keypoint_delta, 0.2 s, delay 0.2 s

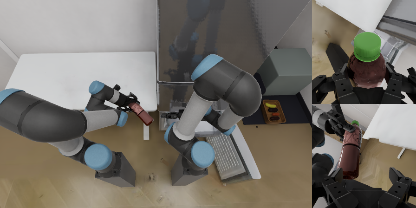R 38 1004 473, -99 15 6, 16 85 51, 84. L -135 962 515, 62 79 3, 67 -54 51, 60. Camera 1560, 0 87 49, 100 0 0

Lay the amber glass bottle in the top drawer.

R465477486505474498490499471 L500500500473522480527478521
